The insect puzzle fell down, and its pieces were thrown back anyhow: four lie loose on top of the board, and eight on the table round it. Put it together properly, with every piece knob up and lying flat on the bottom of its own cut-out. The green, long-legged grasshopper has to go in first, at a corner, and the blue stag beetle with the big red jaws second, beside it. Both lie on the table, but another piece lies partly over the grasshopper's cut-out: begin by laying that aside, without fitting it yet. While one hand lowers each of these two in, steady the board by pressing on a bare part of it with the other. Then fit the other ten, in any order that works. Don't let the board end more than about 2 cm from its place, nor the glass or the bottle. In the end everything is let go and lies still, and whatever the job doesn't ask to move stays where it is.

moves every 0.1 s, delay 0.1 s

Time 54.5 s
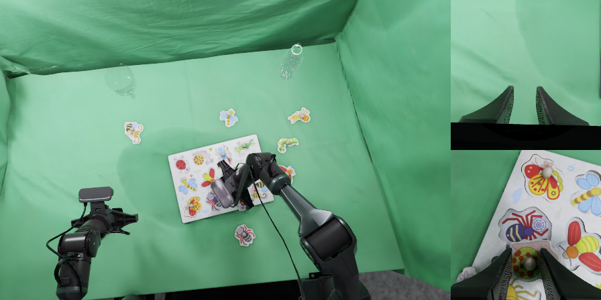C579 R500755260457586472445500584013 L425730246497597524600501509028

R502504502501500499487
R501501502500500499489
R501497502500500499489
R501492502501500499489
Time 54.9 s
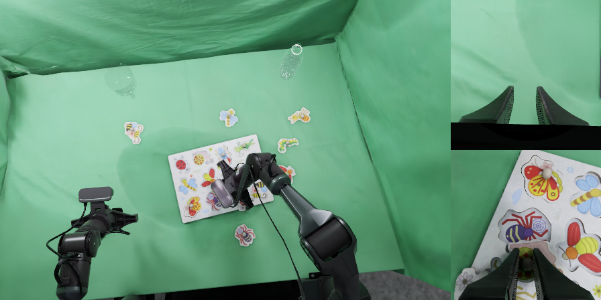C579 R500755260457586472445500584011 L425730246497597524600501509028

R501484503501501499490
R500477504501503499490
R495471511502515499490
R492469517502527499490
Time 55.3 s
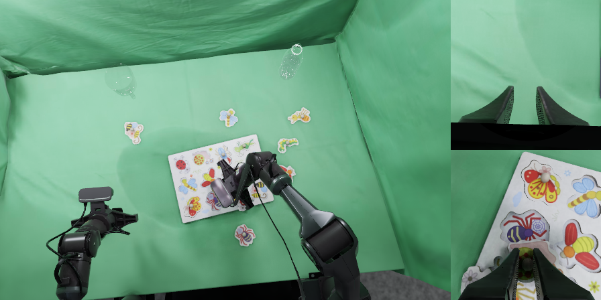C579 R500750260457586474449501586011 L425730246497597524600501509028

R488477525503540498490
R486485529503548498490
R486493530503549497490
R487495530503547498490
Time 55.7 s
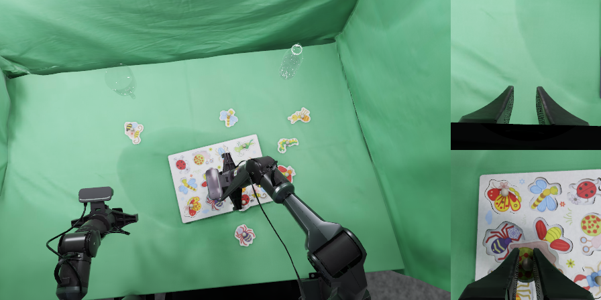C579 R495745267453588496493501600011 L425730246497597524600501509028

R489495528503543498490
R491495526503539499490
R492494525504536499490
R491493525504534499490
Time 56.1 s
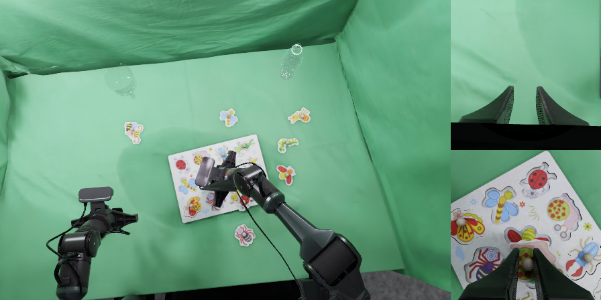C579 R493746273461591516538500593011 L425730246497597524600501509028

R490493525504533499490
R490494525503533500490
R490495525503535500490
R491495525502536499490
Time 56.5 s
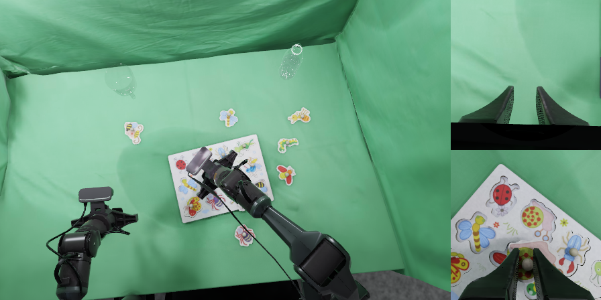C579 R490746279471591529565496576011 L425730246497597524600501509028

R490496526501541498490
R490496528501545498490
R492498524501541498490
R495499520502534499490
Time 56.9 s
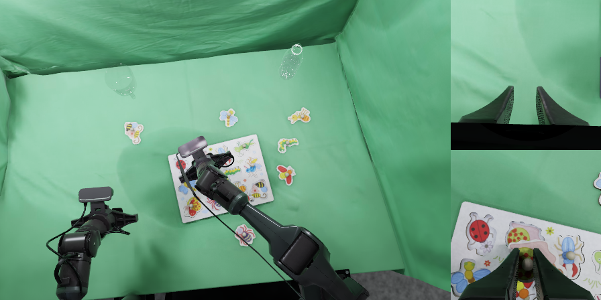C579 R485746286490592538592494540011 L425730246497597524600501509028

R497504510502521499490
R497509503502511499490
R496508500502504500490
R495505501503502500490
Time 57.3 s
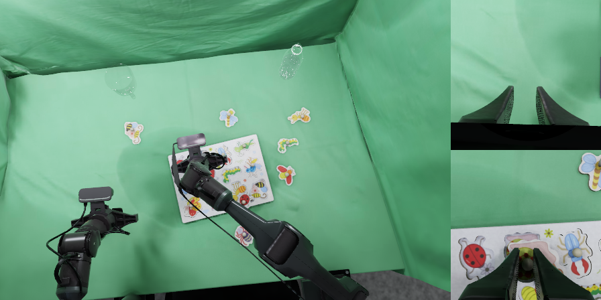C579 R484750288501592539598492518011 L425730246497597524600501509028

R496500503503501501490
R498497505503501501490
R498495506503500501490
R498495506503500501490
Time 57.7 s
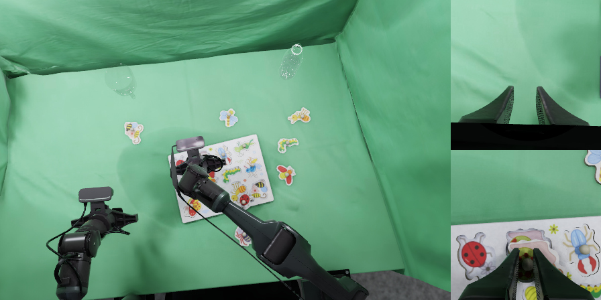C579 R483752287502592538598491517011 L425730246497597524600501509028

R499494506503500501490
R498494506503500501490
R498494506503500501490
R498494506503500501490
R499494506503500501490
R499494506503500501490
R499494506503500501490
R498494505503500501490
R498494505503500501490
R497498507503500501490
R496501510504500501490
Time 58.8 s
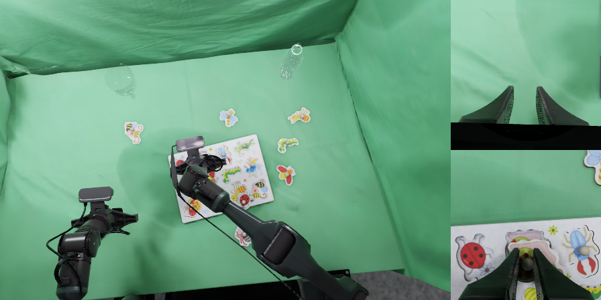C579 R483752287502592539598490517011 L425730246497597524600501509028

R497503509503500501490
R498504507503500501490
R498502506503500501490
R499501506
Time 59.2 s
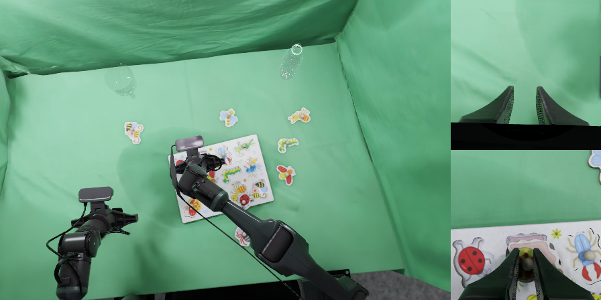C579 R483754288502592540598490517011 L425730246497597524600501509028

R499502505
R499502504
R499502504503500502490
R499501504504500504490
